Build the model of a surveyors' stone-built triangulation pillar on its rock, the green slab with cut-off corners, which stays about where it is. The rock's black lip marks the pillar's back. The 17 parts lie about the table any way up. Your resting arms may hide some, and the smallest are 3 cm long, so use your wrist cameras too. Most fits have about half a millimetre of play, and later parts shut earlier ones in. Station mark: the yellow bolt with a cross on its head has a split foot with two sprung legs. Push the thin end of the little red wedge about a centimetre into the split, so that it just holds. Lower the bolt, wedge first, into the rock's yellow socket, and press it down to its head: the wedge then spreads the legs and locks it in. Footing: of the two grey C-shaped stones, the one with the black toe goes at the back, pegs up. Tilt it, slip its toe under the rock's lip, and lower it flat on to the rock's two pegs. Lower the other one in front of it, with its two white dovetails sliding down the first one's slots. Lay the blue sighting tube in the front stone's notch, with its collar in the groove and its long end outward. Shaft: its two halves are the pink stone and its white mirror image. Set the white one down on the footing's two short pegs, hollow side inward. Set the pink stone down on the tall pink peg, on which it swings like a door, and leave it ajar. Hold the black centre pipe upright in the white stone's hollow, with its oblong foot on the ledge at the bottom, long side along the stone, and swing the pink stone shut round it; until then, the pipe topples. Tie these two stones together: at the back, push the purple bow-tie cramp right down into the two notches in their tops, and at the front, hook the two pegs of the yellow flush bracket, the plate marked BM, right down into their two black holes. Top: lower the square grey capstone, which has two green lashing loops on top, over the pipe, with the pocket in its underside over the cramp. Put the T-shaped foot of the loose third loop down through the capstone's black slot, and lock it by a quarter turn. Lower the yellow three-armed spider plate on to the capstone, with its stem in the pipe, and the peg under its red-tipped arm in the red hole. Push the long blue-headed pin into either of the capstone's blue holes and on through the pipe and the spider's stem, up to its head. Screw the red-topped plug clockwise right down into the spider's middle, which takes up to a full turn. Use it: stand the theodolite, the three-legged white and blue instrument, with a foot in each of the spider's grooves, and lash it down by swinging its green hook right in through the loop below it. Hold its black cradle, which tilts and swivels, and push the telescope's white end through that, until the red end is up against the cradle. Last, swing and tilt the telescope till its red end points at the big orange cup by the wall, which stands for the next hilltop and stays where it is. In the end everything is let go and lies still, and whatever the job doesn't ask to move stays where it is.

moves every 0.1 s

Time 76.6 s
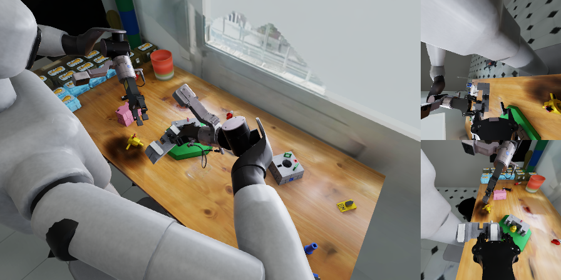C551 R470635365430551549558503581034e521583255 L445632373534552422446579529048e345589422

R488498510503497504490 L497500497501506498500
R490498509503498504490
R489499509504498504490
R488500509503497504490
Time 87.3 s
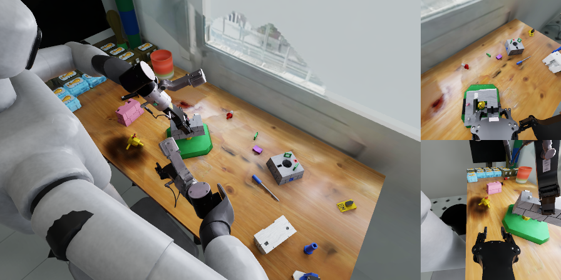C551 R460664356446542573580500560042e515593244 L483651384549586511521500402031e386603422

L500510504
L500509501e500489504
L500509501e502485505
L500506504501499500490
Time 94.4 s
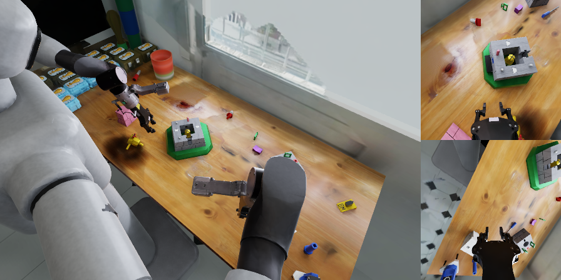C551 R524656314493596527514474596033e501576224 L441676406534594504512500401041e345590422

R525498486497495490500e496491498
R522501484497495491500
R528501481496493488500
R523499485497495490500
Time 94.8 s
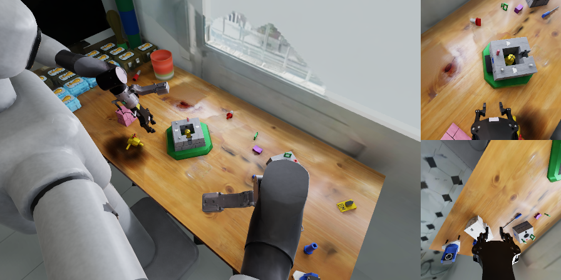C551 R535656307505597522501478597033e499573223 L441676406534594504512500401041e345590422

R523499486498495490500
R528500483497493488500
R523501484497495490500
R523501484497496490500
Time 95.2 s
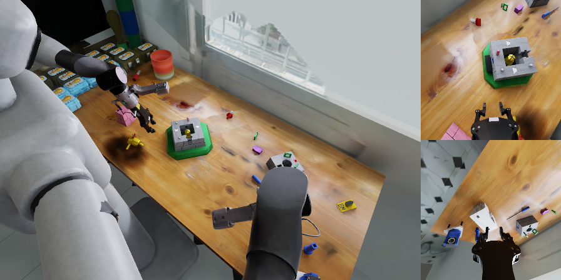C551 R545656301519596519490483598033e497572221 L441676406534594504512500401041e345590422

R527501482496494488500
R522502484497495491500
R521503485497495491500
R524503483497494490500
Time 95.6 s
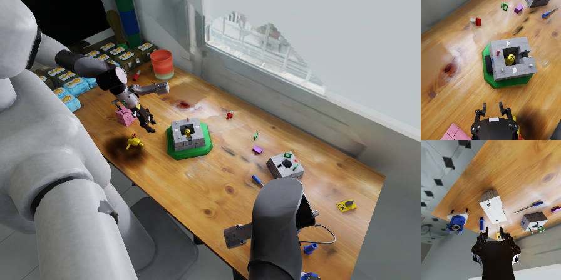C551 R556657295533593517479490597033e495570220 L441676406534594504512500401041e345590422

R521503484497495491500
R511502490498498495500
R508502493499498496500
R511502493499497495500
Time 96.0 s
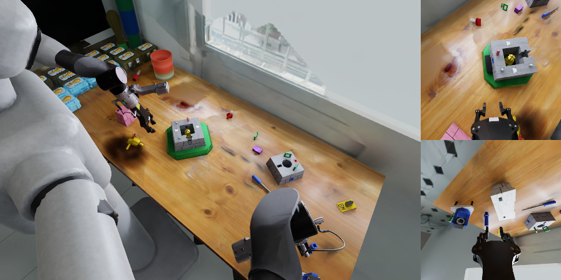C551 R561658291540590516473495596033e494569219 L441676406534594504512500401041e345590422

R511503491498498496500
R509502493499498497500
R507502495499498497500e500494501
R506502495499499497500e500494501 Le502495501
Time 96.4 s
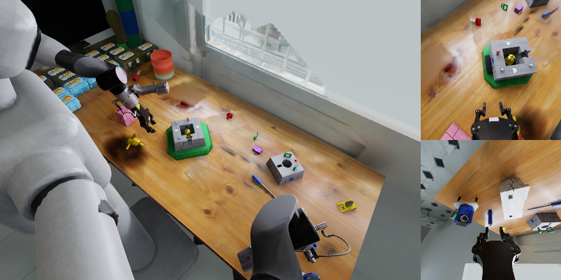C551 R565659289544588516470498595033e494568219 L440676406534594504512500401041e345590422

R506501495499499497500 Le502495501
R506500496
R506501496500499498500
R504501497
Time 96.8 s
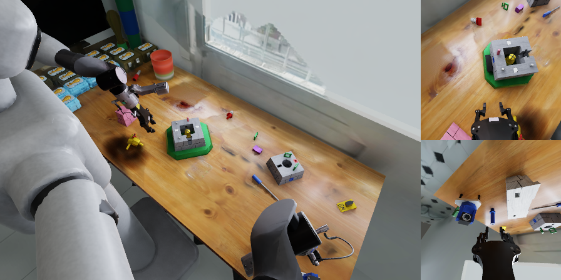C551 R567659287547587516468500595033e494568219 L440676407534594504512500401041e345589423

R501501498
hold
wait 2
R502502500
R503505500500501499500
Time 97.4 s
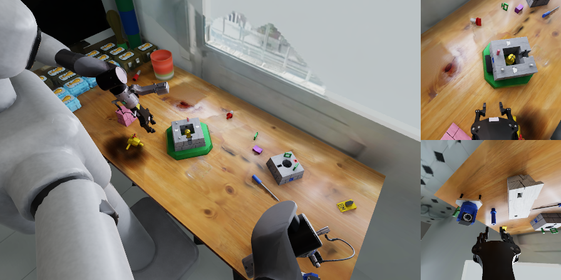C551 R568660287548586516469500595033e494568219 L440676406534594504512500401041e345589423

R502507502
R501507502499502500500
R502507501
R502507502
